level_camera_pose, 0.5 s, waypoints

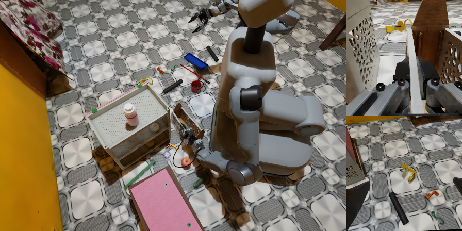R 113 831 1154, -81 57 -16, -22 -2 98, 101. L 52 1221 637, -49 15 86, 87 0 49, 9. Camera 1366, 0 87 50, 100 0 0
R528708539419557484478498598101 L513805409451515586587500549009

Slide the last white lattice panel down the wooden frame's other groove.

L513807410452520585587500549000
